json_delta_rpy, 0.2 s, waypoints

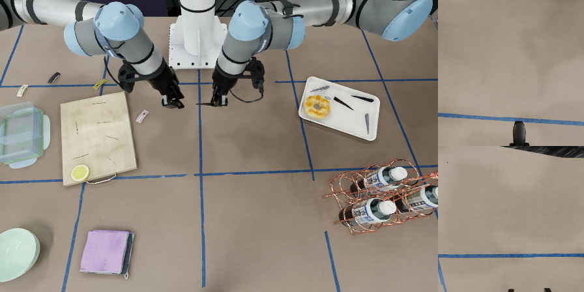R 402 -68 166, 1 34 -94, -100 1 0, 34. L 403 44 155, 1 -22 -98, 100 3 0, 11. Camera 853 1 810, -41 6 -91, 6 100 4

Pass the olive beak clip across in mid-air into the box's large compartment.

{"right": {"position": {"x": -0.8, "y": 31.5, "z": -6.0}, "rotation": {"roll": 0.3, "pitch": 0.0, "yaw": -0.1}}, "left": {"position": {"x": -1.7, "y": -43.6, "z": 3.7}, "rotation": {"roll": -0.5, "pitch": 0.0, "yaw": -2.1}, "grip": 0.00}}
